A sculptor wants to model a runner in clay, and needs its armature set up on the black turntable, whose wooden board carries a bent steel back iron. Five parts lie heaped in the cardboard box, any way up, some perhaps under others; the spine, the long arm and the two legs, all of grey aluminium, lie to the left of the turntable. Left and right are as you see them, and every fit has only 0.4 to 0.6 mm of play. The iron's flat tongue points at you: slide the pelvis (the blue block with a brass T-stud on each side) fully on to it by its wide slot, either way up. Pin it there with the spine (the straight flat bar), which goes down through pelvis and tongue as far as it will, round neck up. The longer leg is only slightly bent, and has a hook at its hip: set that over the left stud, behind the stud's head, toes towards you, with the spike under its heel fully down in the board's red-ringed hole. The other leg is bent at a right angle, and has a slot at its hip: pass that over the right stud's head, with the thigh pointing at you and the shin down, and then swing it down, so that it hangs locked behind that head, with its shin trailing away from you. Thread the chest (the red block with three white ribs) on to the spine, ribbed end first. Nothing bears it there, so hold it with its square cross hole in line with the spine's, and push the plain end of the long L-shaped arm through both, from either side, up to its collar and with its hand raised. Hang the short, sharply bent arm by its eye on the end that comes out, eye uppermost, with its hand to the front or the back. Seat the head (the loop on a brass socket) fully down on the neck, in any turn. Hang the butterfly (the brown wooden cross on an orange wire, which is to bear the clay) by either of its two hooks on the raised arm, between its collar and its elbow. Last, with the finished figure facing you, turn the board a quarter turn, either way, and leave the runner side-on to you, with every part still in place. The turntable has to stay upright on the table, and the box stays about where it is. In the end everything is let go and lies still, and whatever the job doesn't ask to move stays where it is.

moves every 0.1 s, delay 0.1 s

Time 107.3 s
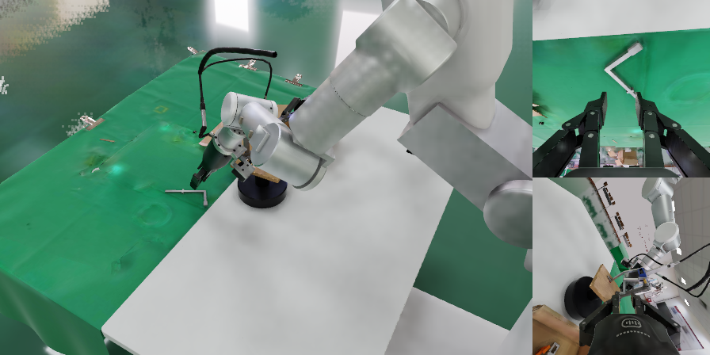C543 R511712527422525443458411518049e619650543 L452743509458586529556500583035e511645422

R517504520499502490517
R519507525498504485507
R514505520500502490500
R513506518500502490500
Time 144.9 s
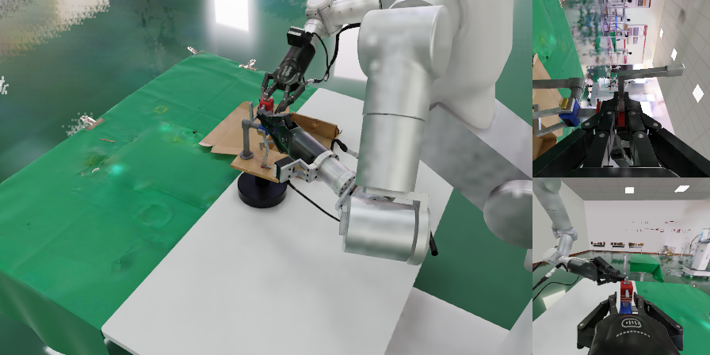C543 R505685513456532416411496545043e599630566 L501679502442498582499600501007e545641373

R515498534514499503486
R514503528517497504490
R513509523518495503500
R511512517518494502500
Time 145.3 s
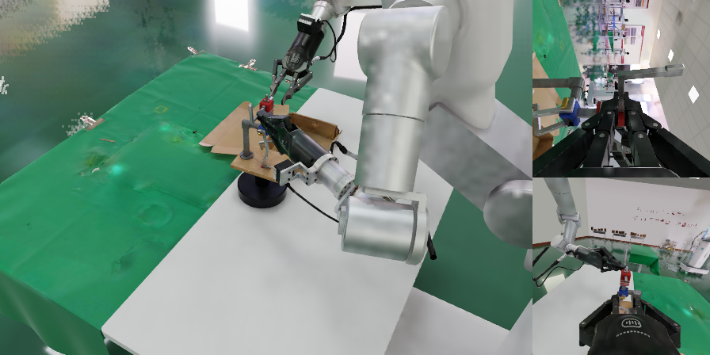C543 R511686526457546423410484541030e605624571 L501679501442497582499600503007e545642374

R510515516518494502500
R510518513518494501500
R509520513518494501500
R508520511518493501500
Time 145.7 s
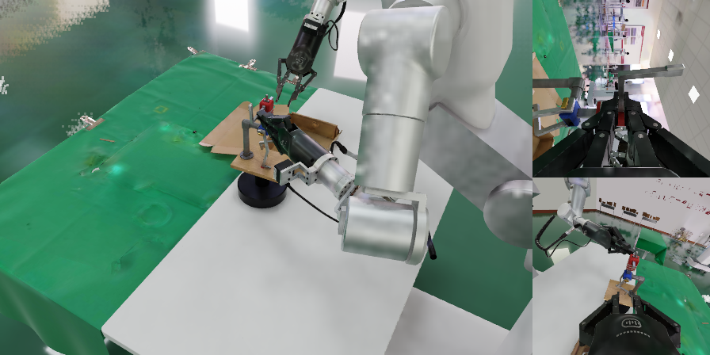C543 R515693533462565434408474527030e609618573 L501679501442497582499600502007e545642374

R508521511517492500500
R507521510517492500500
R506522510517492501500
R506521508517491501500
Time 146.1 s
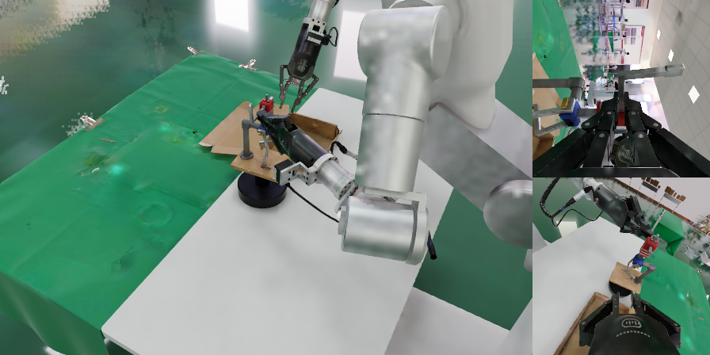C543 R518702539468580449406468510030e609616574 L501679501442497582499600502007e545642374

R506522508517491500500
R505521506516491501500
R505521505515490501500
R506521504515490501500
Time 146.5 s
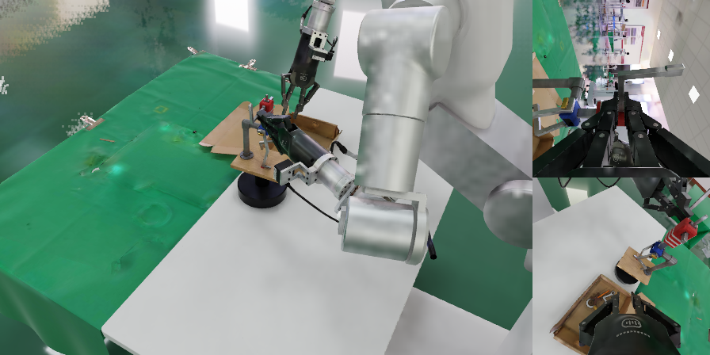C543 R521711544472590467406468490030e609615575 L501679501442497582499600502007e545642374

R505521504516490501500
R505521502515489500500e495516493
R506522501514488500500e495521490
R506522500514489500500
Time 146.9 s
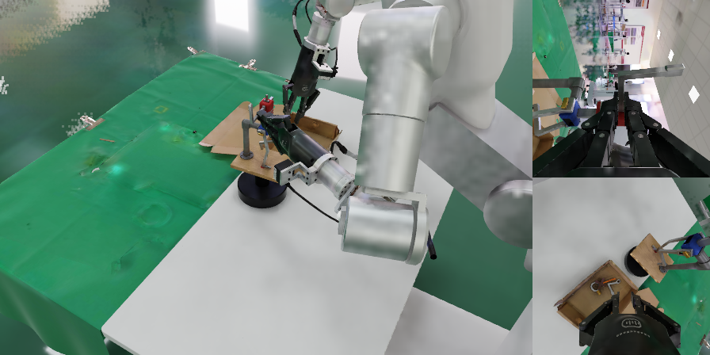C543 R522719549475596486410472468030e607619573 L501679501442497582499600502007e545642374

R507523501514490499500
R507523500514489498500
R507522502514488498500e494525485
R505521502514488498500e495529481
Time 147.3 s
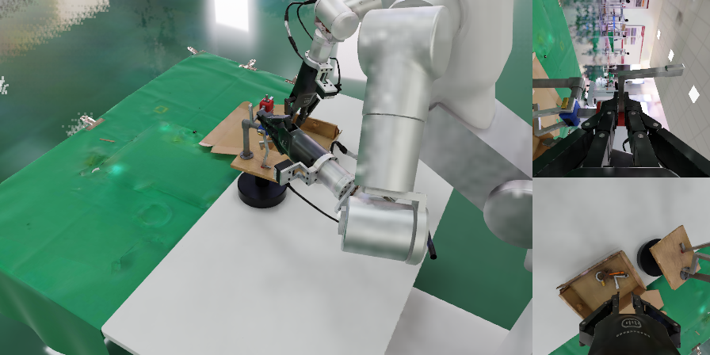C543 R523727552476597504416481449030e604625570 L501679501442497582499600502007e545642374

R504522500513490497500
R503520499512490497500
R503517500511491497500e495523481
R503511500506495498500e501520482
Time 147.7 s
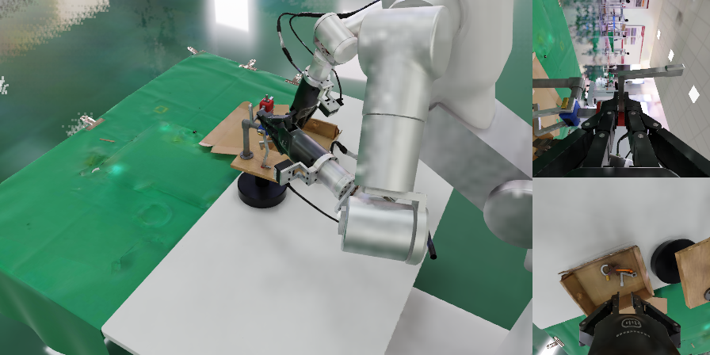C543 R523734554476595520425495434030e601634564 L501679501442497582499600502007e545642374

R503511497501500498500
R501510503
R500509502501500499500
R500509502502499500500e504510490
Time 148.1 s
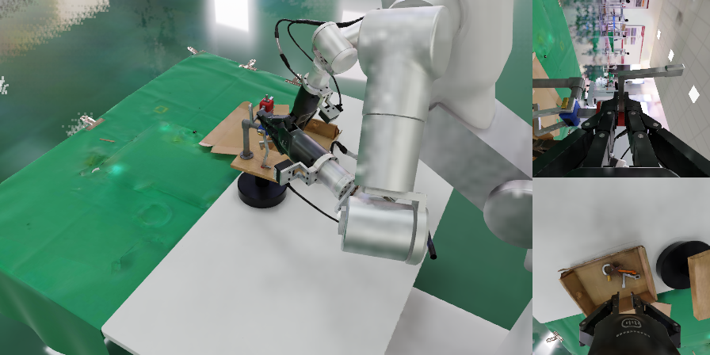C543 R523738554477595523427499432030e601639559 L501679501442497582499600502007e545642374

R500509501e504511489
R502510499
R500507501500500499500
R500504501
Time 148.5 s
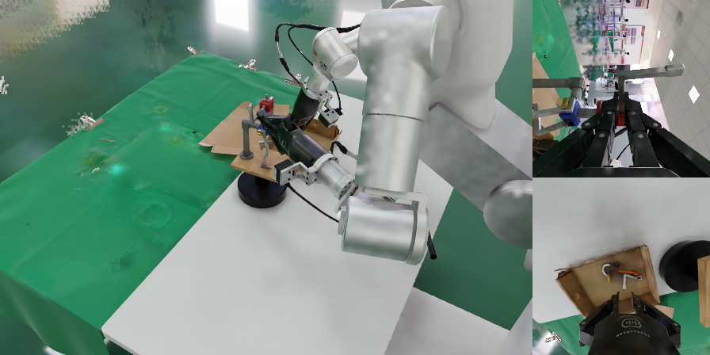C543 R523741555477594524427500431030e602641557 L501679501442497582499600502007e545642374

hold
hold
hold
R499505500503500503500
R499509500506500505500
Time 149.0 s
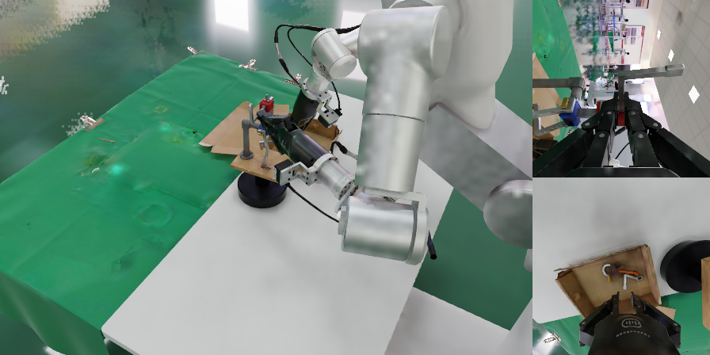C543 R522741556476594526427501431030e602642556 L501679501442497582499600502007e545642374

R504515495506500505500
R503517495506500506500
R503521498505500504500e513517478
R503523500503500502500e510516478
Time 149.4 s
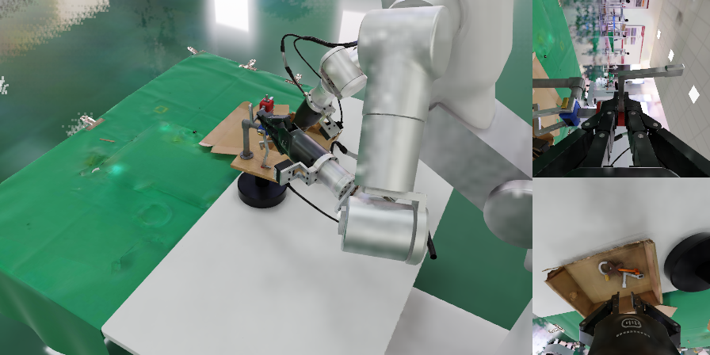C543 R521745557468588535427501431030e605646551 L501679501442497582499600502007e545642374

R501519503
R501516505
R498510504
R498506504
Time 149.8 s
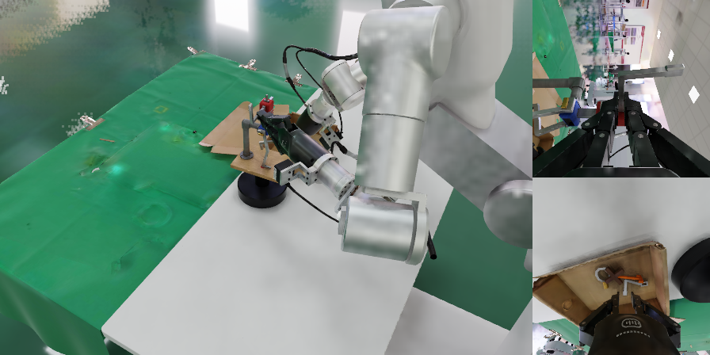C543 R521753557467587536427501431030e606649546 L501679501442497582499600502007e545642374

R498503503
R498502502e501504494
R499501501501500500470e501504494
R501502499500501500470
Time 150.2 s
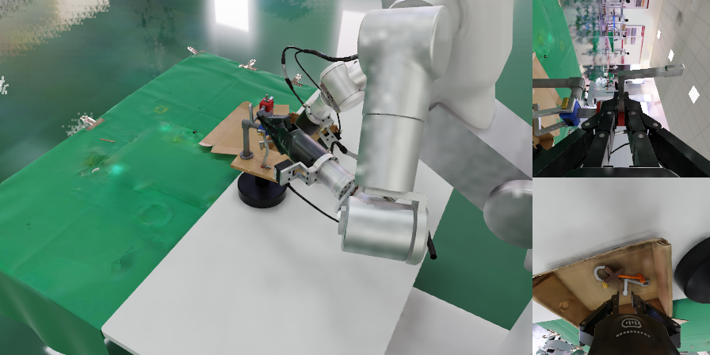C543 R519754558467587537428501431025e606650545 L501679501442497582499600502007e545642374

R502502500500500499481
R502501500500500499490
R502501500500500500490
R502501500500501500490
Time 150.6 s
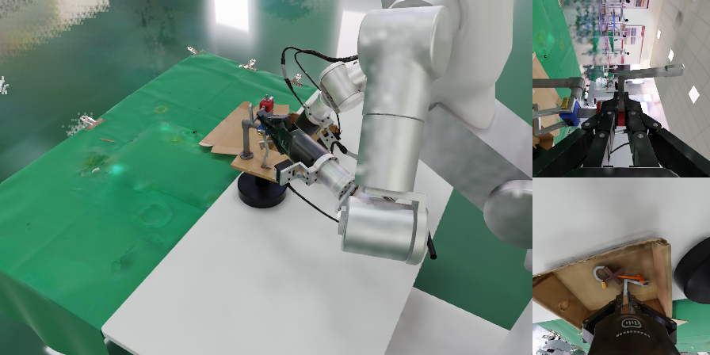C543 R519754558467587537427501431011e606650545 L501679501442497582499600502007e545642374

R502501500
R502501500
R501491500
R501482500
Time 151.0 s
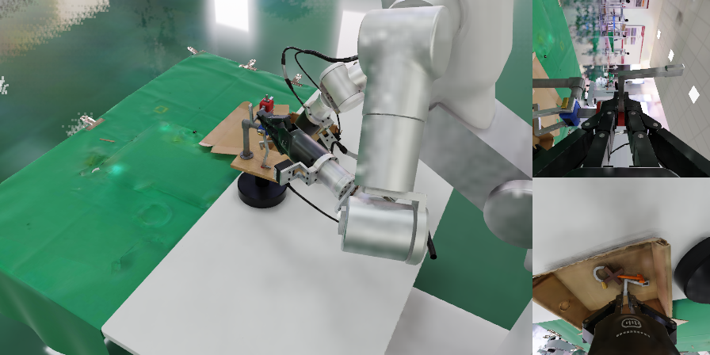C543 R520753558467587537427502432011e606650545 L501679501442497582499600502007e545642374

R497471501
R496465502
R495476502
R495490501
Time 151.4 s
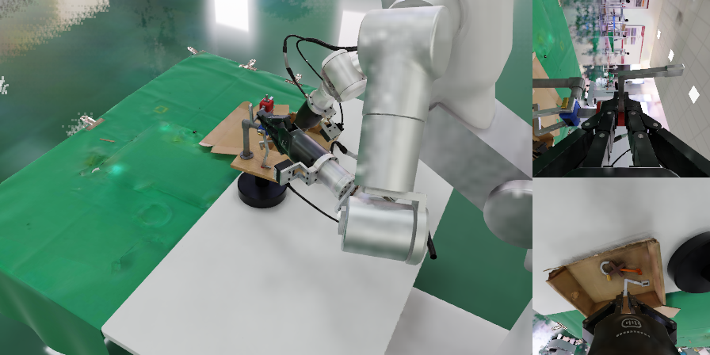C543 R521744558468587537427502432011e607648548 L501679501442497582499600502007e545642374

R498497501
R498498501
R498498501
R498498501
R498498501
R498498501
R499499501
hold
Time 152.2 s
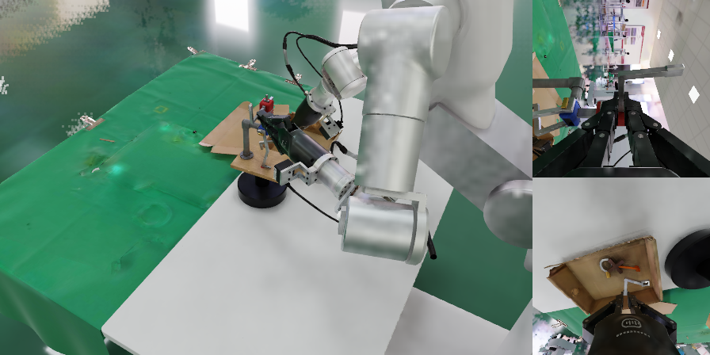C543 R520743558467587537427501432011e608648549 L501679501442497582499600502007e545642374

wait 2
R495490498495500501490
R491479497490500502490
R483467499488500504490
R481464497486500505490
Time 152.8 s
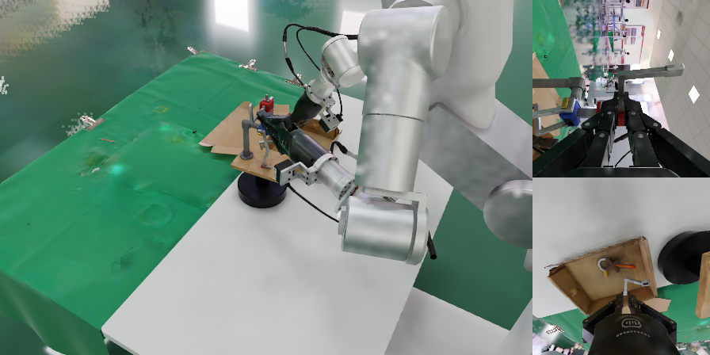C543 R519738556467590528427494432011e609645553 L501679501442497582499600502007e545642374

R480463497484499506490
R482465499484499506490
R484468500485500507490
R486472498484500507490
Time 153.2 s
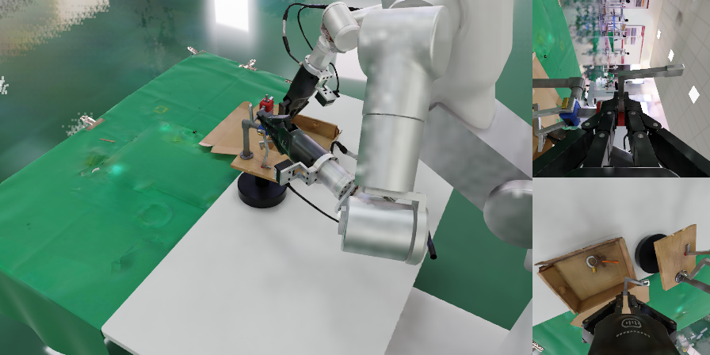C543 R513725552460592505429472435011e612636562 L501679501442497582499600502007e545642374

R491477499484500507490
R492478502485501507490
R495481500485501507490
R496483498484501508490
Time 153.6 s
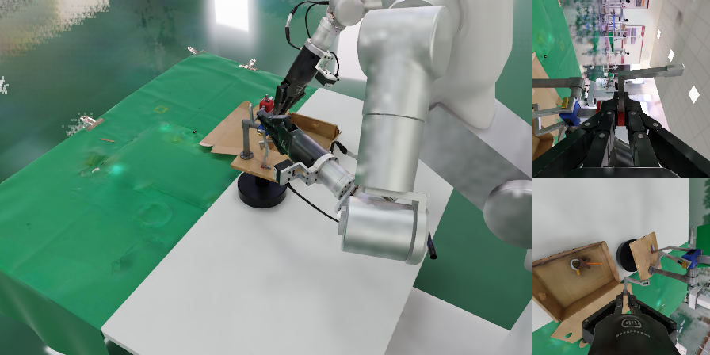C543 R508714548450584479435447445011e619629566 L501679501442497582499600502007e545642374

R498485500485502508490
R499486500485502508490
R500486497485502509490
R501488497485502509490
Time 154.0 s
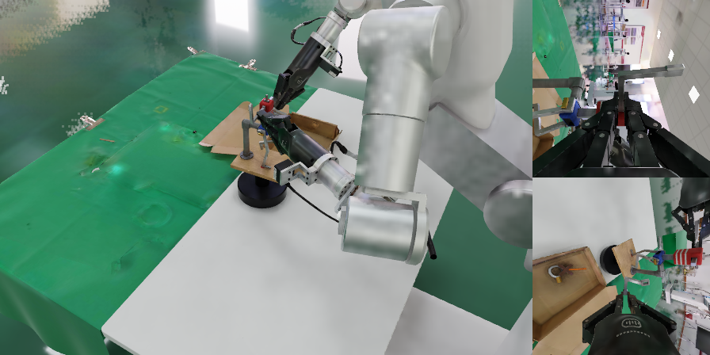C543 R506707546440571464443430457011e623628566 L501679501442497582499600502007e545642374

R503489494485501509490
R502488492485502509490
R501488490485502510490
R500488488485501511490
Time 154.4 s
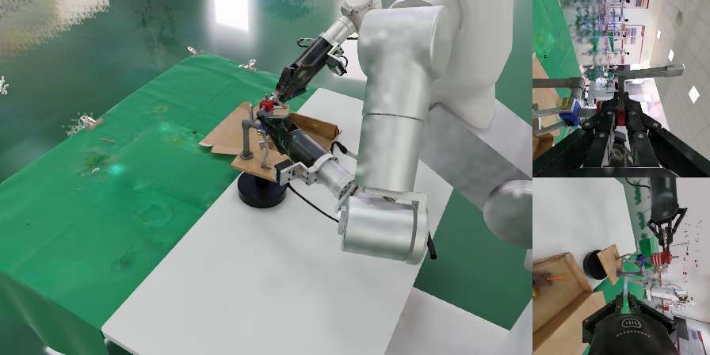C543 R506700543430552451455415473011e626632561 L501679501442497582499600502007e545642374

R500489487485502511490
R499489487485502511490
R498492485486502510490
R496494486487502509490
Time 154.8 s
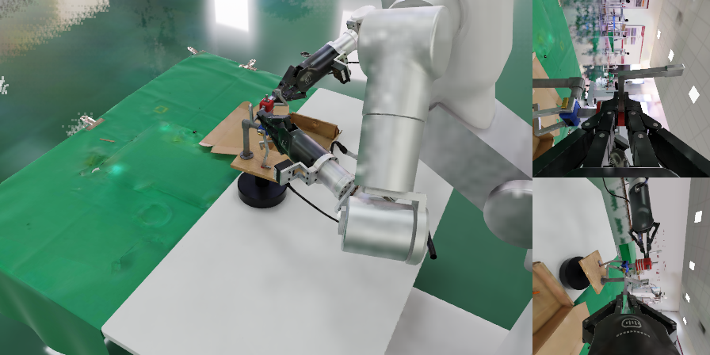C543 R505694537423529443471405492011e625640554 L501679501442497582499600502007e545642374

R495496486489502507490
R494498488491502506490
R495498490493502505490
R496500492496501502490
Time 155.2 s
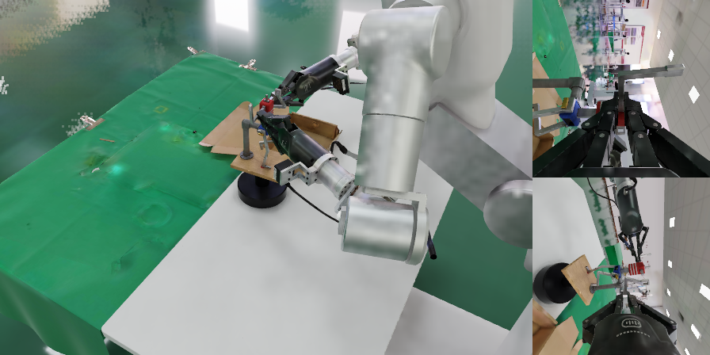C543 R503692531419513442481402505011e620646549 L501679501442497582499600502007e545642374

R496500494
R497500493
R497501491
R497501491
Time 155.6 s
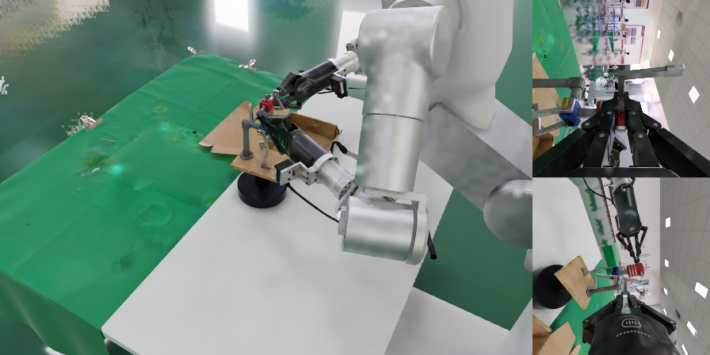C543 R502692529419510442482402507011e619648547 L501679501442497582499600502007e545642374

R497501492
R499501495
R500501497
hold
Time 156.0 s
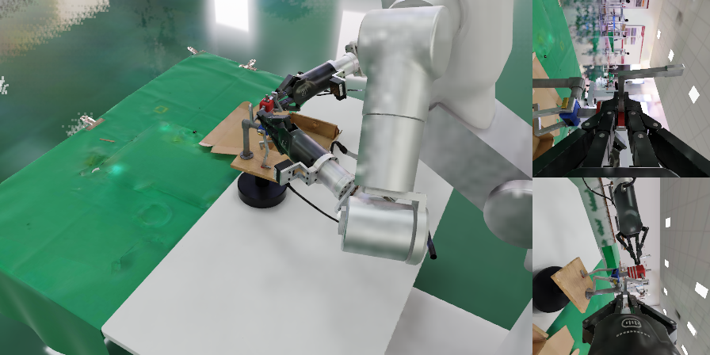C543 R501692527419510442482402507011e619648546 L501679501442497582499600502007e545642374

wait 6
R499500499
R499500499500499499490
R499500498
R498499499
R499500499
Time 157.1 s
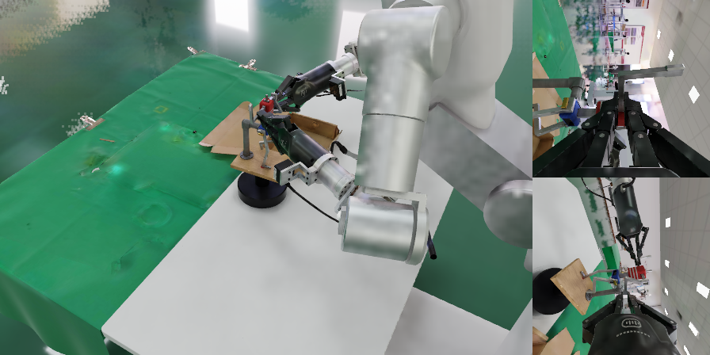C543 R501692526419511442481402508011e619648546 L501679501442497582499600502007e545642374

R499500498
hold
hold
hold
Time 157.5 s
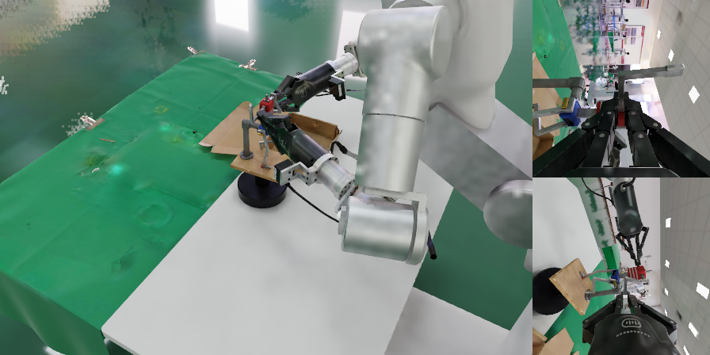C543 R500692525419511442481402507012e619648546 L501679501442497582499600502007e545642374

hold
R499501499
R499500498500499500490
R498500498
R498499498
R498500497
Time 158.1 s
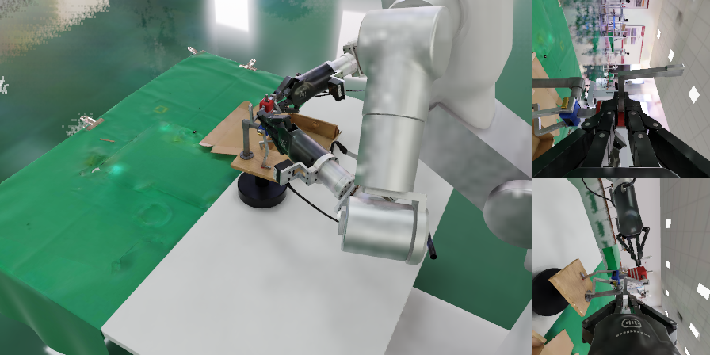C543 R500692524420511441481402507012e619649546 L501679501442497582499600502007e545642374

R498500496
R499500497
hold
hold
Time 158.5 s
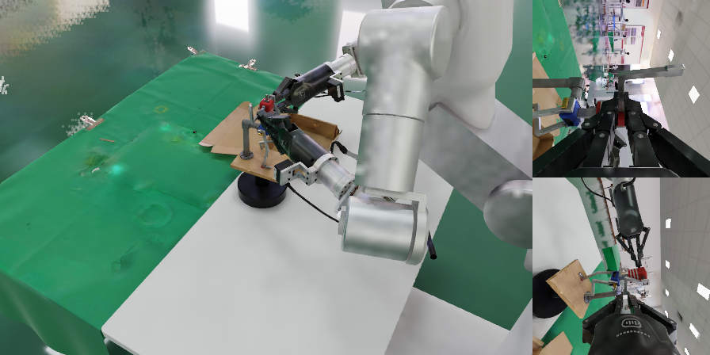C543 R499692523420511441481402507012e619649545 L501679501442497582499600502007e545642374

hold
R498500498500501501490
R497500496
R497499495
R497499495
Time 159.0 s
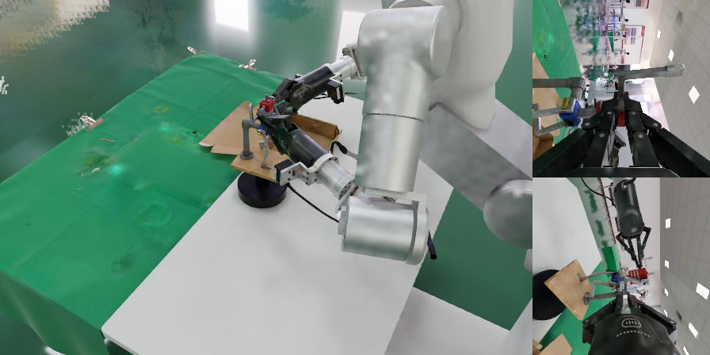C543 R499692522420510441482402508012e619649544 L501679501442497582499600502007e545642374

R497499495
R497499495
R499499498
R499500500
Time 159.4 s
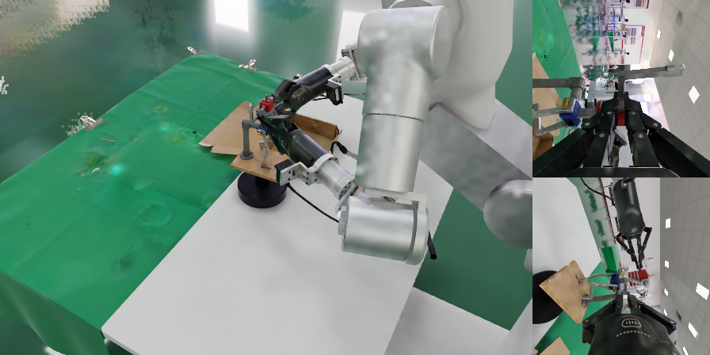C543 R498692520420510442482402507012e619650543 L501679501442497582499600502007e545642374

R500500500
hold
R500500500500501500514 L500500500500500500515
R500501501500500500512 L501500500500500500515
R512500509500500500510 L508500489500500500512
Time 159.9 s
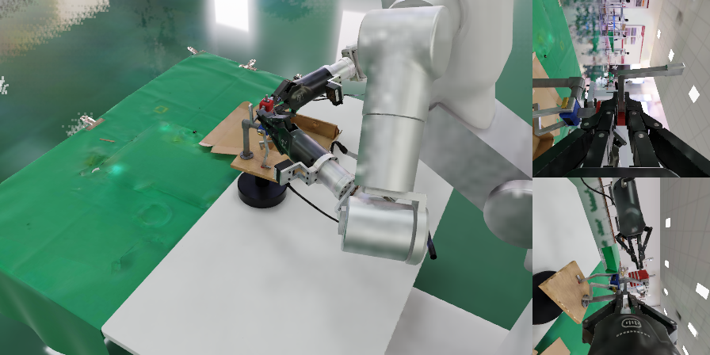C543 R498692520419510442482402508016e620650543 L501679501443497582499600502012e545641373

R523498518 L514500478
R530503524501500493506 L508508470496501498511
R529507525501500487505 L498514467493503496511
R520503519502500491500 L494510475495503498508
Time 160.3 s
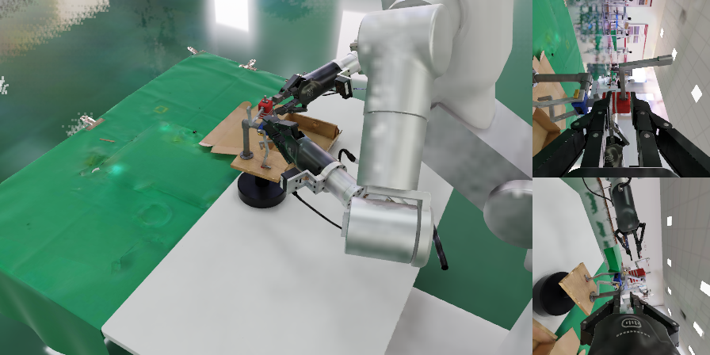C543 R507692527420515442475403508025e624647546 L505681493444501583501600499025e544637369

R516506515502500491500 L484511482495499498500
R516511515502500488500 L475516483495496497500
R516512517503500487500 L472516484495495497500
R514513515503500487500 L471517485495495498500
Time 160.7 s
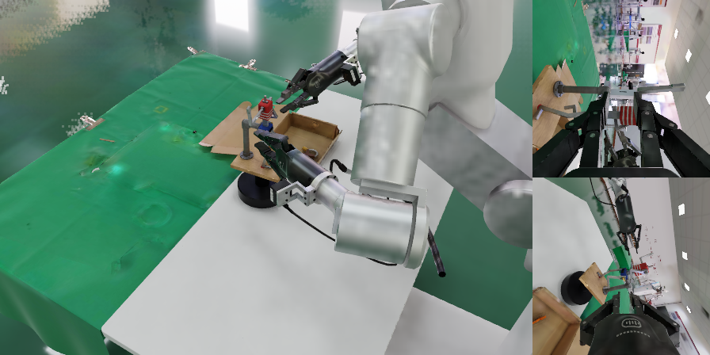C543 R514696535424531442458409506026e630639553 L497688484442511581507599491030e540631365

R513513516503500487500 L470517487495496498500
R511512516503501488500 L470517487495497498500
R512514517503501487500 L469517487495497498500
R513517517503501486500 L468517487495497498500
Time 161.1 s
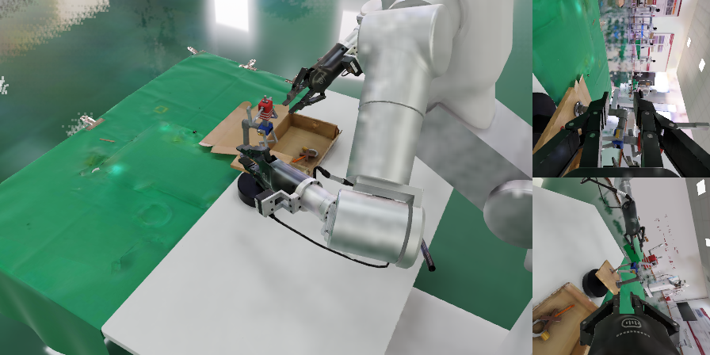C543 R519702540430545444443418505026e632634558 L487695480439518577511598486030e537629365

R509512515503501489500 L474512490496498499500
R511514516504502488500 L475511490496498499500
R515520519504503484500 L473514488496498498500
R516522520505503482500 L480508492
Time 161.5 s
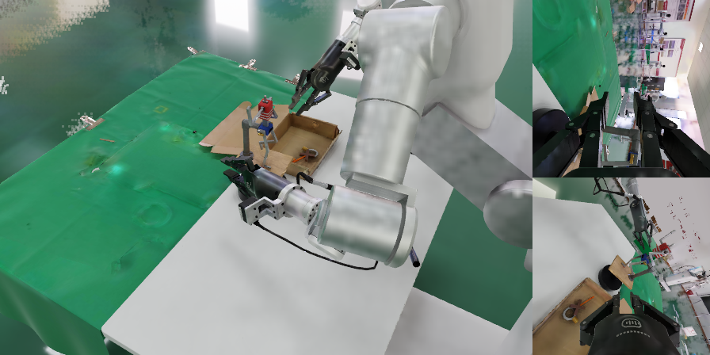C543 R525709547439561448428431504026e631629562 L478702476438525574516597480030e534628365

R515521519505503482500 L490501496
R514520517505503483500 L497499498
R515520515505504483500 L497499498
R513520512505504483500 L497499498
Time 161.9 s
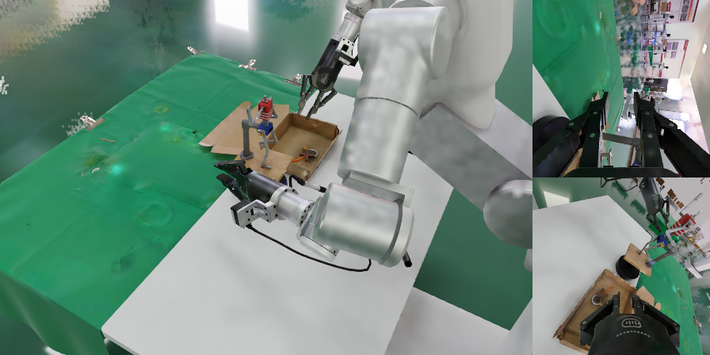C543 R533719555456578456412453505026e627625566 L475703475438526574516596479030e533628365

R512521509504504483500 L497499498
R508521506504504483500 L498499499
R508521505505505483500
R502511501503502491500
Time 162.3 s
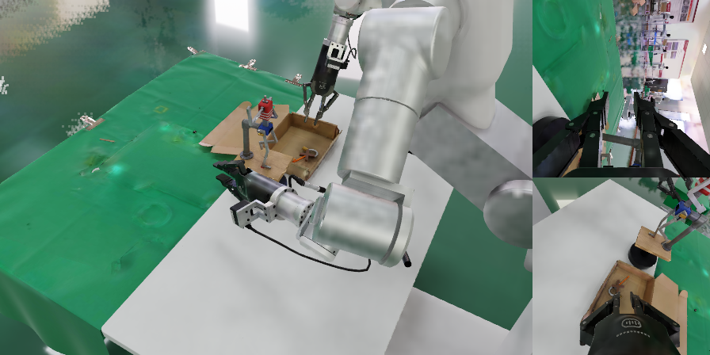C543 R539729559475590464403477510026e618626568 L475703475438526574516596479030e533628365

R500510499502501493500
R503515500503503490500
R500511497502503492500
R499509497501501496500
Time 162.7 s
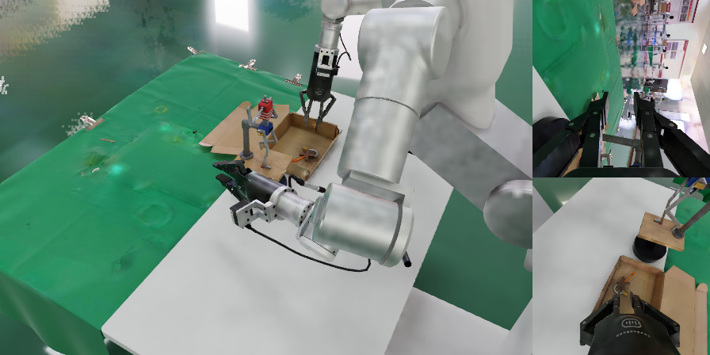C543 R540734559486594469401490513026e611628568 L474703475437526573516596479030e533628365

R499509499
R499509497501500499500
R499508498
R500507496500500499500
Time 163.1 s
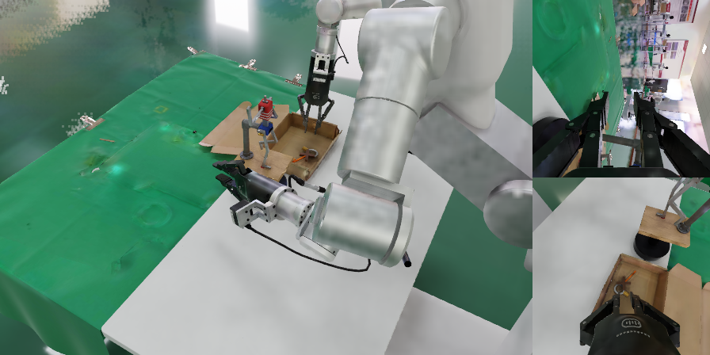C543 R539737559488595470401492514026e607629567 L474703475437526573516596479030e533628365

R501508497
R500508498500501499500
R500505499
R501502499
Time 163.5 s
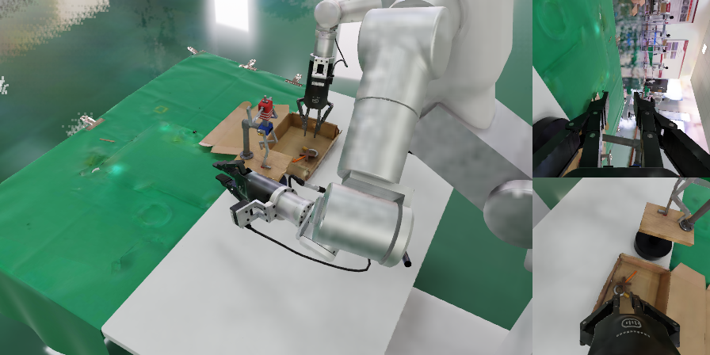C543 R539739558489595470401493514026e606630566 L474703475437526573516596479030e533628365

hold
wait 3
R499499497500505500500
R497496493500511500500
R495493489499514500500
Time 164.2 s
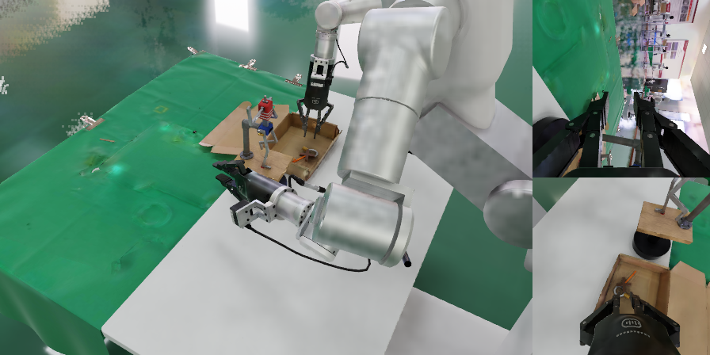C543 R539739557488595471402494521026e607631566 L474703475437526573516596479030e533628365

R494491487499515500500
R493491487499517500500
R493491486499518500500
R494492487499518499500
